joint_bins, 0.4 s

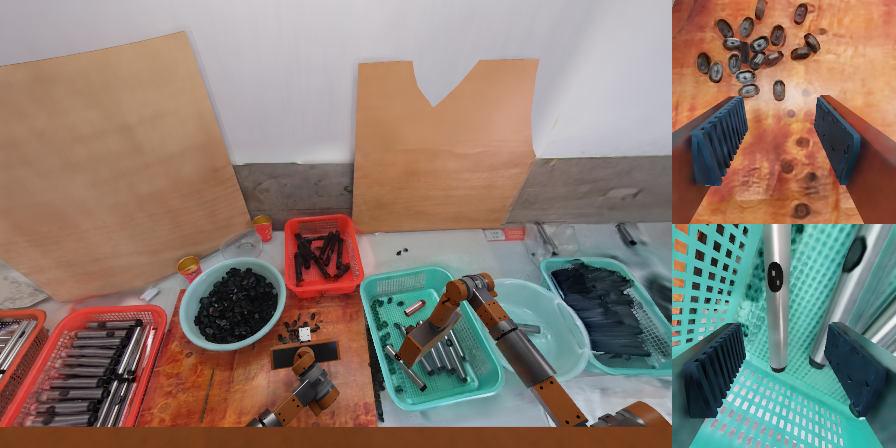R joints 122 -80 -119 -65 32 93 -18, 386 -205 80, -10 14 -99, 62 -77 -17, 52. L joints -82 -110 132 -76 44 68 -58, 415 86 72, 47 6 -88, 14 -99 0, 44. Torso joints 351. Base. Camera 58 1 946, 69 0 -73, 0 -100 -1

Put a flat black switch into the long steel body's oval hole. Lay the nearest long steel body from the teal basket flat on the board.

125 129 127 124 128 130 127 146 128 128 128 128 128 128 128 130 128 128 128 128
